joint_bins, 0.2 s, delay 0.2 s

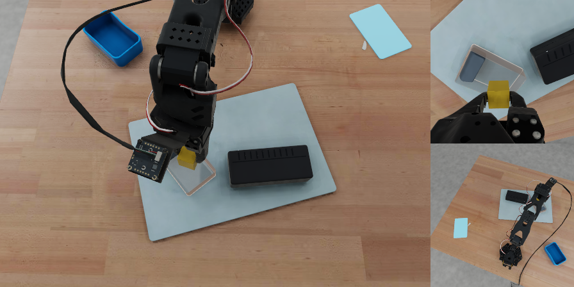R joints 10 41 -46 82 82, 292 -43 71, 22 -4 -97, 35 94 4, 23. Camera 413 -6 469, -33 -1 -94, -2 100 -1

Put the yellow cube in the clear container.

128 141 126 122 128 0
